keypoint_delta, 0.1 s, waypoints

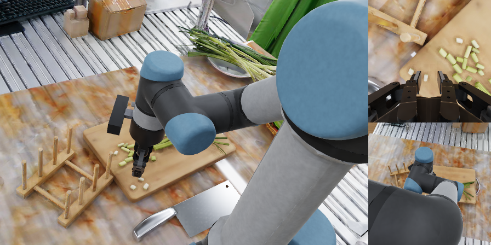R 68 741 606, 0 100 0, 9 0 100, 28. Camera 803, 16 69 71, 97 -23 0

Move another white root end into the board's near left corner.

R475492523523501498479501501
